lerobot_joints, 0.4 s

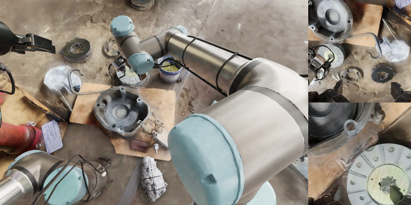R joints 120 -62 90 -120 -93 78, 509 128 75, 6 -2 -100, 74 67 3, 87. L joints 73 -126 113 -105 -82 -16, 377 364 397, 48 0 -88, -2 100 -1, 88. Camera 78 5 744, 37 4 -93, 3 -100 -3
{"right_j1.pos": 119.8, "right_j2.pos": -62.2, "right_j3.pos": 89.7, "right_j4.pos": -119.9, "right_j5.pos": -92.6, "right_j6.pos": 78.1, "right_grip.pos": 99, "left_j1.pos": 72.7, "left_j2.pos": -126.3, "left_j3.pos": 113.1, "left_j4.pos": -104.5, "left_j5.pos": -82.1, "left_j6.pos": -16.3, "left_grip.pos": 100}

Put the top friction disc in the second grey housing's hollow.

{"right_j1.pos": 119.9, "right_j2.pos": -60.5, "right_j3.pos": 91.1, "right_j4.pos": -122.7, "right_j5.pos": -92.6, "right_j6.pos": 78.3, "right_grip.pos": 100, "left_j1.pos": 72.7, "left_j2.pos": -126.3, "left_j3.pos": 113.1, "left_j4.pos": -104.5, "left_j5.pos": -82.1, "left_j6.pos": -16.3, "left_grip.pos": 100}
